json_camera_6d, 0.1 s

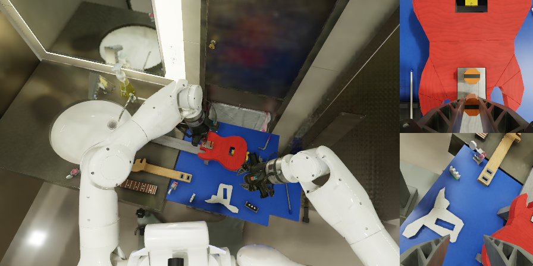R 142 161 885, -52 28 81, -27 -95 16, 28. L 19 26 1047, 24 49 84, -28 86 -43, 15. Camera 1083, 1 -44 -90
{"right": {"position": [0.142, 0.161, 0.885], "rotation": [-0.810, 0.135, -0.571, -0.270, -0.949, 0.160], "gripper": 0.028}, "left": {"position": [0.019, 0.026, 1.047], "rotation": [0.931, 0.129, -0.341, -0.275, 0.861, -0.427], "gripper": 0.015}}

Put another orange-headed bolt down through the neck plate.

{"right": {"position": [0.142, 0.161, 0.885], "rotation": [-0.810, 0.134, -0.570, -0.270, -0.949, 0.160], "gripper": 0.029}, "left": {"position": [0.019, 0.027, 1.050], "rotation": [0.932, 0.129, -0.340, -0.275, 0.862, -0.425], "gripper": 0.000}}
